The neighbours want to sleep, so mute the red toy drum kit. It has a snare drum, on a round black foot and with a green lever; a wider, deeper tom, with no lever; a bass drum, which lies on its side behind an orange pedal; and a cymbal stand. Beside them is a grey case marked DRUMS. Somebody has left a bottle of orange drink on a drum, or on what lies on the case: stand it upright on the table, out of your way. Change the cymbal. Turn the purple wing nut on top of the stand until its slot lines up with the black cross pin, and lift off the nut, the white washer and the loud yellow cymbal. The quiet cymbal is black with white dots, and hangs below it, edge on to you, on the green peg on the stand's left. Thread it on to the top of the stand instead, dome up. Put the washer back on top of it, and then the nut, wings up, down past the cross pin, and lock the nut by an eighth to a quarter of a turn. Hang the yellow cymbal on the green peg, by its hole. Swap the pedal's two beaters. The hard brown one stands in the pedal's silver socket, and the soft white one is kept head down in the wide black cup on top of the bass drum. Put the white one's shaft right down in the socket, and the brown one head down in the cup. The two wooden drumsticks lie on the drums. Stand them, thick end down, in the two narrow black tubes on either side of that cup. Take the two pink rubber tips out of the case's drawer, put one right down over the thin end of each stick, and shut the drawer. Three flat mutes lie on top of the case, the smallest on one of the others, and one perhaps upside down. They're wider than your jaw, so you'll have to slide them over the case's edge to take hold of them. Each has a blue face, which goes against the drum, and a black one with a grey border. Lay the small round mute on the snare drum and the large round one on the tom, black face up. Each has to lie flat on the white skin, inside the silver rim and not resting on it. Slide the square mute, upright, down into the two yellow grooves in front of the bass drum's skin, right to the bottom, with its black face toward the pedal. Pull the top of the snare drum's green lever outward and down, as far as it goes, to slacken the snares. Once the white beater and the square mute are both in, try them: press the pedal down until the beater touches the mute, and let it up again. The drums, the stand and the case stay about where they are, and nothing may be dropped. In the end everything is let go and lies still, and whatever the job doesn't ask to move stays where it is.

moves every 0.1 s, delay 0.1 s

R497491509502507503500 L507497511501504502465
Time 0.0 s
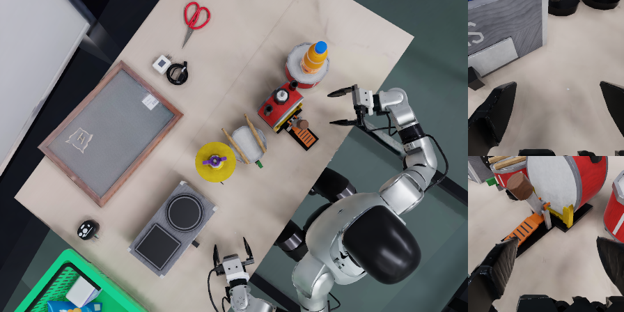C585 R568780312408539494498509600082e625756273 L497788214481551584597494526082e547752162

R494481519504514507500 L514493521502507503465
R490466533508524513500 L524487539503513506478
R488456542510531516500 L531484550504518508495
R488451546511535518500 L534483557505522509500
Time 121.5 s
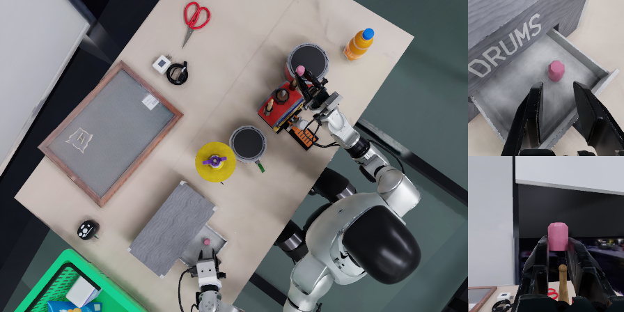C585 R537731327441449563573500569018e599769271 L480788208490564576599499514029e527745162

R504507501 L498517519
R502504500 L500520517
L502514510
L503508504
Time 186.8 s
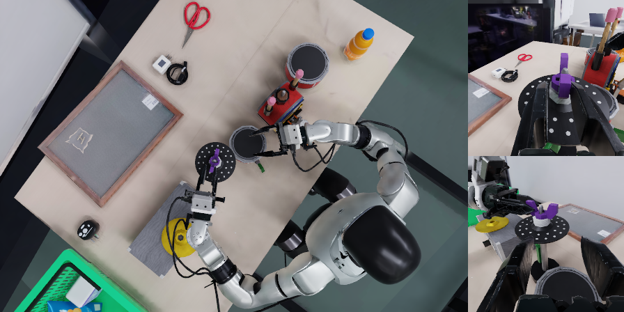C585 R509748280402510483483499598050e597759285 L484751267517507598599497483020e505751187

L498498497
L497498498
L497498498
L497498498
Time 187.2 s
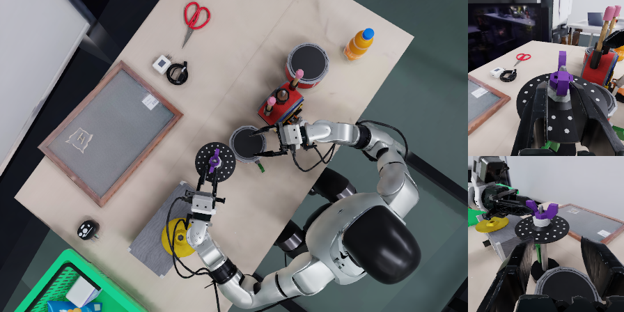C585 R509748280402510483483499598050e597759285 L485751267518507598598498482020e505751187

L497498498
L497498498
L497498498
L498498499
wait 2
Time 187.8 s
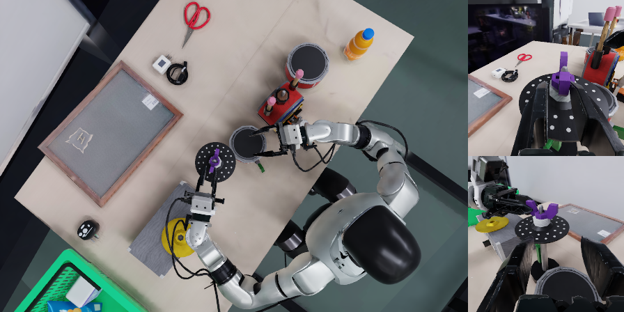C585 R509748280402510483483499598050e597759285 L484751267518507598598499483020e505750187

hold
L498499491
L497499482
L496497477
L496494477
L498494486
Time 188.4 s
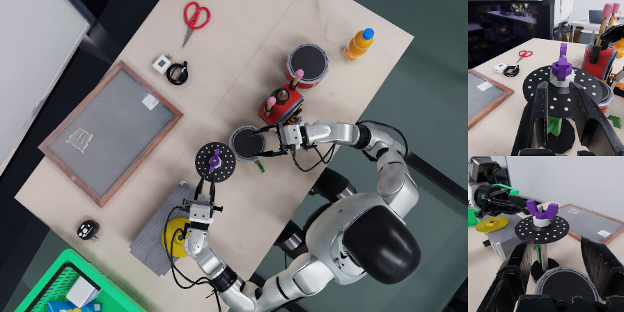C585 R509748280402510483483499598050e597759285 L483752260517508598599498483020e506749183

L499495494
L498500493499496506500
L497504487496492512500
L497507477492486523500
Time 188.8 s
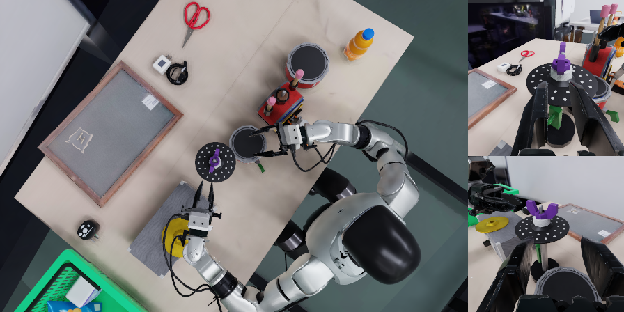C585 R509748280402510483483499598050e597759285 L482752256514509599599501486020e509748179

L497505472490483531500
L498503465489482538500
L498500462488482543500
L499501455487483547500
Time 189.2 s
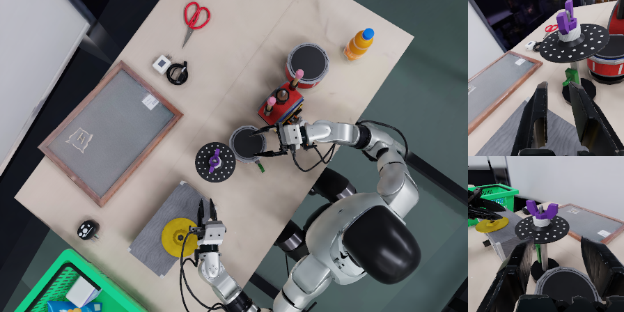C585 R509748280402510483483499598050e597759285 L481758244487526596594533504020e518744167

L500503450486484550500
L501509446485485551500
L502516446483485551500
L500529449482484549500
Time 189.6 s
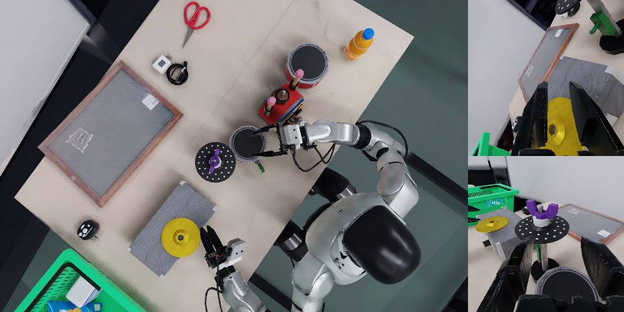C585 R509748280402510483483499598050e597759285 L479761225451523584559580513020e536744159

L497541450481481546500
L497546462484483535500
L497544473486485525500
L500529487491492512500e509518515
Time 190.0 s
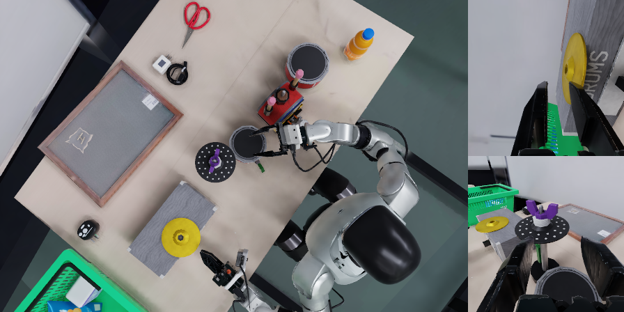C585 R509748280402510483483499598050e597759285 L475771209425503566507600504020e550754163

L503517493495496504500e507508508
L505507498
L504504499
L504504499
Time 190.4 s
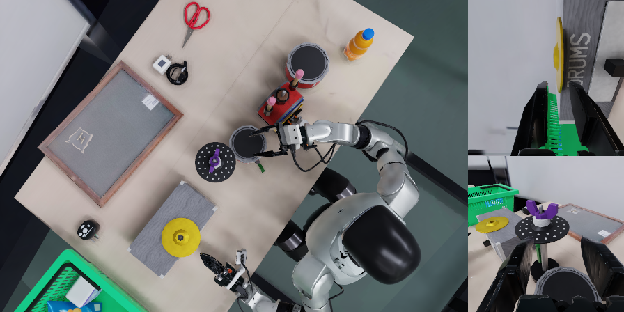C585 R509748280402510483483499598050e597759285 L475776206421500562499600499020e551758167

L504504499
L504503499
L503503500
L502501501
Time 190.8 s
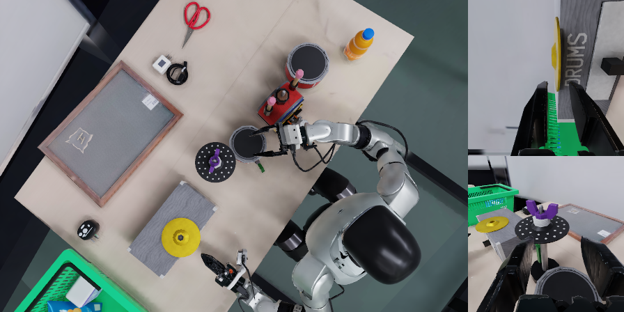C585 R509748280402510483483499598050e597759285 L476777206421501561500600498020e552758167

hold
hold
hold
hold
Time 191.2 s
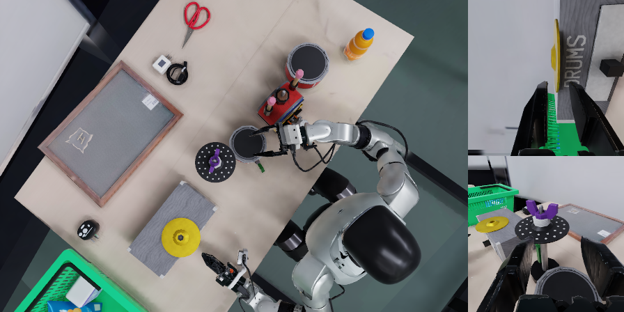C585 R509748280402510483483499598050e597759285 L476777206421501562500600499020e552758167

L491502506
L482504511501499500500
L477504514
L478504513
L486503508
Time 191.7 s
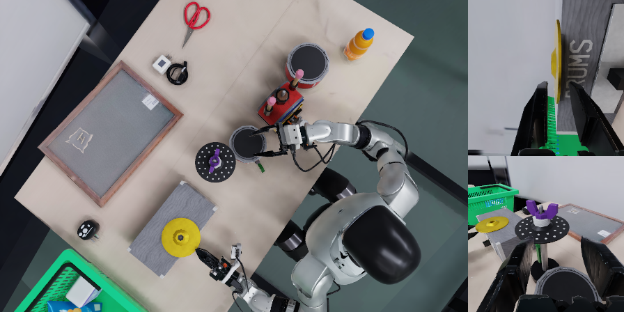C585 R509748280402510483483499598050e597759285 L470778210421499561500600500020e548761169

L493502503
L498501500
hold
L498499500500500500479
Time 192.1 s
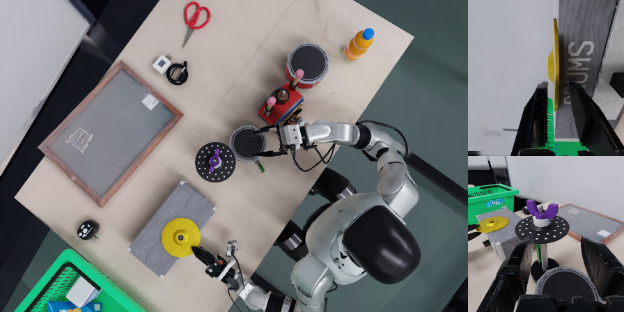C585 R509748280402510483483499598050e597759285 L468778212421501561500600500020e545762170

L498499501500500500479
L499499500501500500491
hold
hold
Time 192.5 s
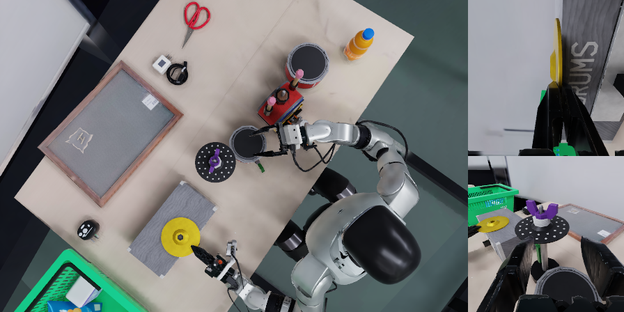C585 R509748280402510483483499598050e597759285 L468778212421500561500600500003e545762170

hold
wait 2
L500491500
L500481501500500499498
L500465511511507488498
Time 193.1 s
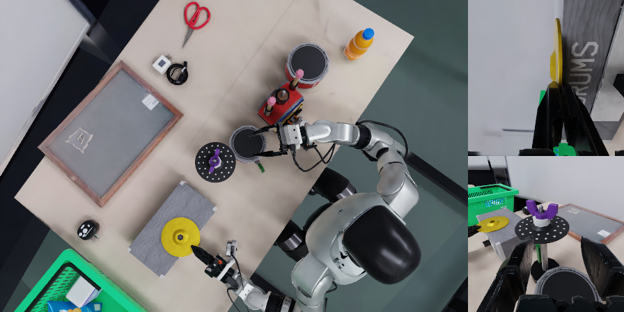C585 R509748280402510483483499598050e597759285 L468777212421502561502600500003e545762169

L500450522522514478498
L504440536533516471498
L509441542536513467498
L513447545536507469498
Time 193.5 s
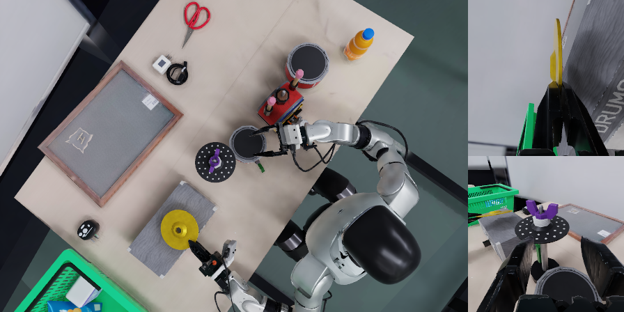C585 R509748280402510483483499598050e597759285 L468767218429509570526595515003e542758166

L515453547534503472498
L521468549535497473498
L525481551535494473498
L527507544534492471498
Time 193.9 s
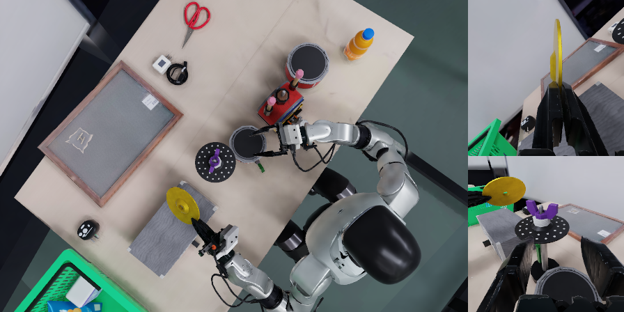C585 R509748280402510483483499598050e597759285 L472750234434500575557565550003e536763172

L529528538533493470498
L523545524526497472498
L517547515520501477498
L508536509512502487498
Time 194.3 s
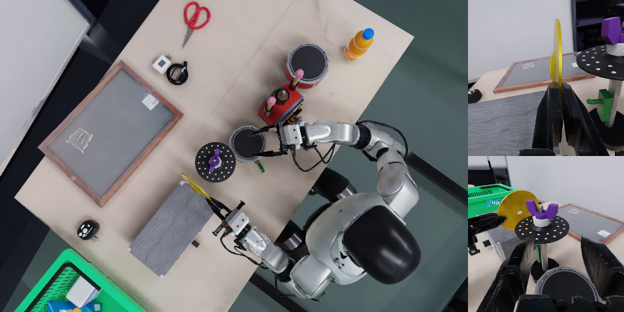C585 R509748280402510483483499598050e597759285 L481762248426501567567512573003e547772187

L504524509508501495498
L501515509505501501498
L501514509503501502498
L501511511503501503498
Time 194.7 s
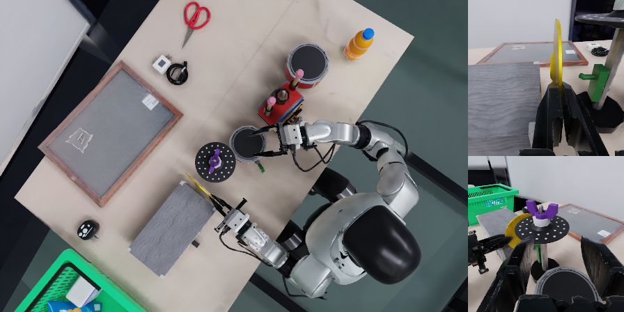C585 R509748280402510483483499598050e597759285 L482774249427504568568500573003e551772188

L502509512503501503498
L505508514
L508502517
L507494515502500503498
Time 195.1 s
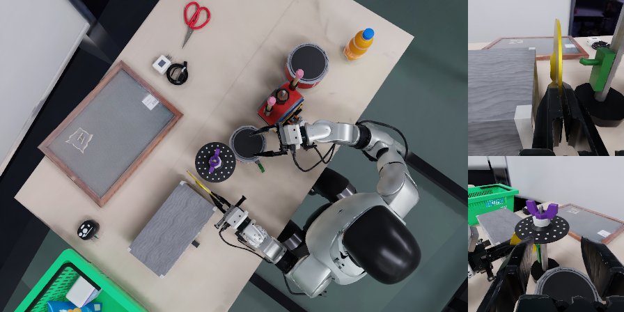C585 R509748280402510483483499598050e597759285 L482780251427504568568499573003e551773190

L505492510502501503498
L503491507502501503498
L503490507503501502498
L502490506503501502498
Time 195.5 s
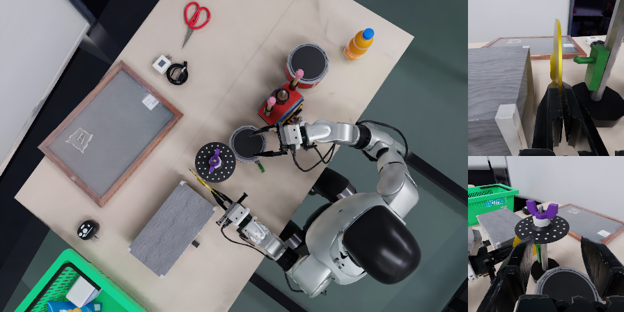C585 R509748280402510483483499598050e597759285 L483781253427504568568500573003e551773191

L502490506503501503498
L502491505502501502498
L502494503
L501497502
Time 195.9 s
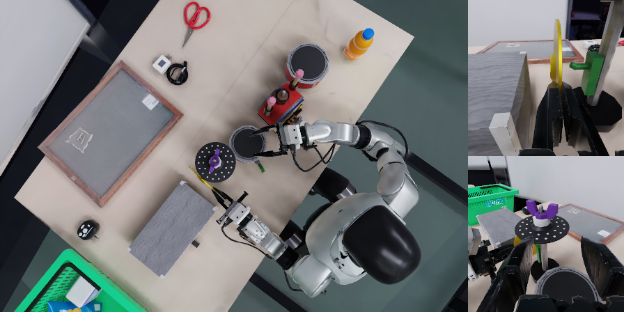C585 R509748280402510483483499598050e597759285 L483779254427502569569500573003e551773192

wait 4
L502499502501501501498
Re500500500 L502499502e498500498
L504498504
L506501506501503500498
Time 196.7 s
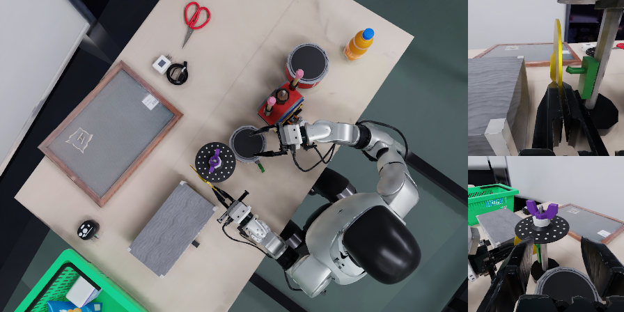C585 R509748280402510483483499598050e597759285 L484778255428500569569500572003e551773192

L508502507501504500498
L509504509501508500498
L509506509500510500498
L507506507500509500498
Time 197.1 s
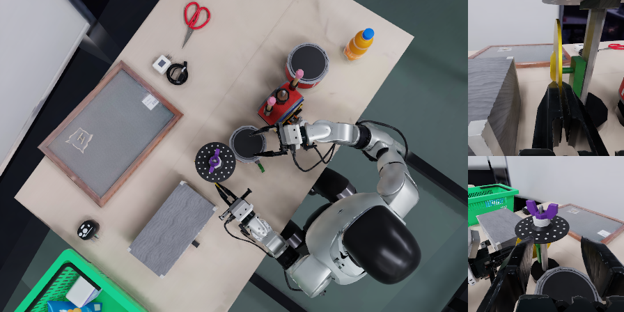C585 R509748280402510483483499598050e597759285 L486778257431499572572500569003e551773192

L505505505500507499498
L503504503500504499498
L501503501
hold
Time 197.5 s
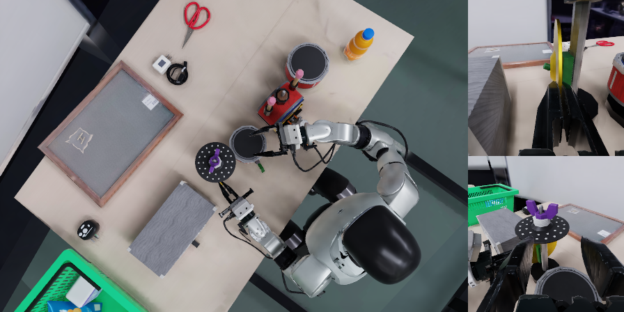C585 R509748280402510483483499598050e597759285 L488780259438500578578501562003e549773191

hold
hold
L499501500500500499528
L499501500500500500528
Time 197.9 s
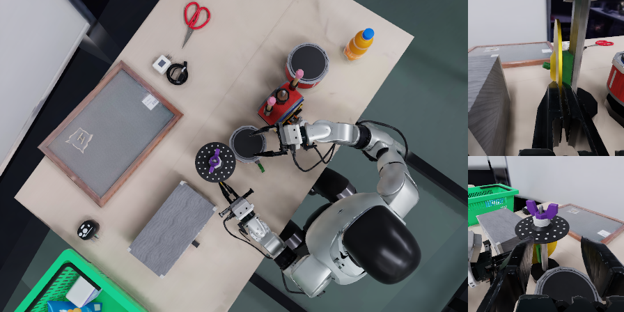C585 R509748280402510483483499598050e597759285 L489780259438499578578500562006e549773191

L500502500500500499520
L500502499
hold
hold
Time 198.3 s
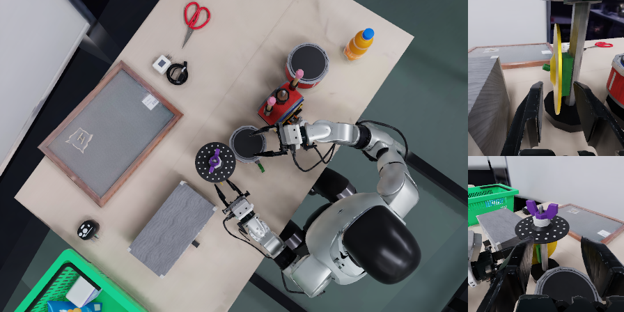C585 R509748280402510483483499598050e597759285 L488779260438499578578499562029e549773191

hold
L504500491500501500500
L508500483500502500500
L514487480501510503530
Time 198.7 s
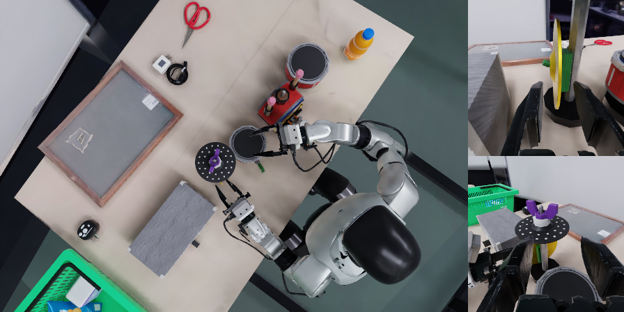C585 R509748280402510483483499598050e597759285 L490781258439501579579499561029e549773189

L517473482503516506530
L514457483505525505518
L508447483505530503500
L495457480502528498500
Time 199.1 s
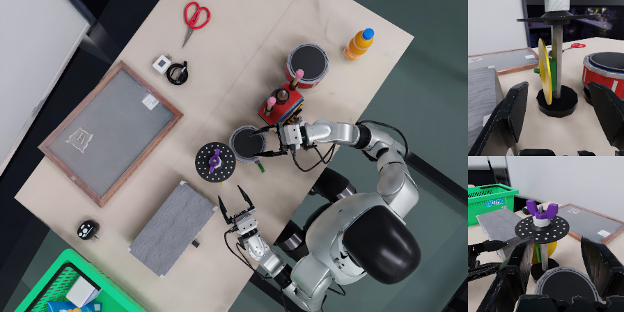C585 R509748280402510483483499598050e597759285 L496772251460497591591503540059e547768178

L486472478498523494500
L485487484498512495500
L487494490499503497500
L492497494
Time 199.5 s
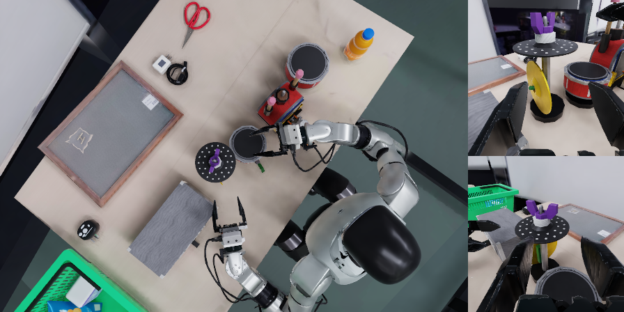C585 R509748280402510483483499598050e597759285 L494763246486500599599499514059e535761170

L493498496
L494498496
L494499496
L495499497
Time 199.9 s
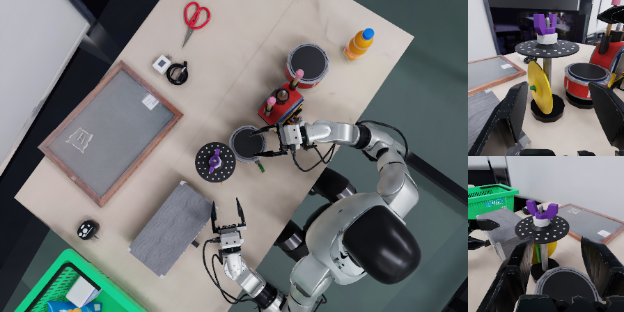C585 R509748280402510483483499598050e597759285 L494763246486500599599498514059e535761170

L497500498
hold
hold
hold
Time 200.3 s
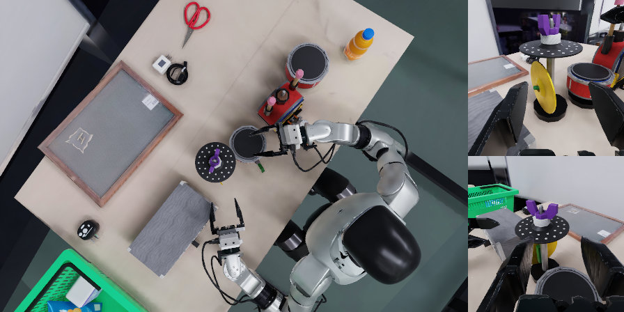C585 R509748280402510483483499598050e597759285 L492762245484500599599499516059e535761170

hold
hold
hold
hold
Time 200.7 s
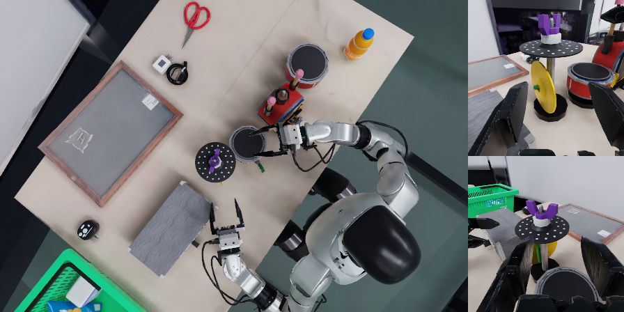C585 R509748280402510483483499598050e597759285 L492762245484500599599499516059e535761170

hold
hold
hold
hold
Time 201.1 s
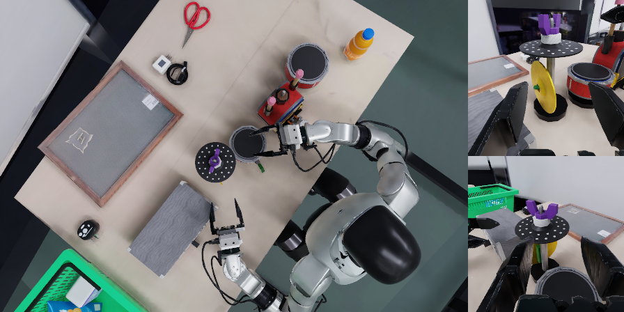C585 R509748280402510483483499598050e597759285 L492762245484500599599499516059e535761170

hold
hold
hold
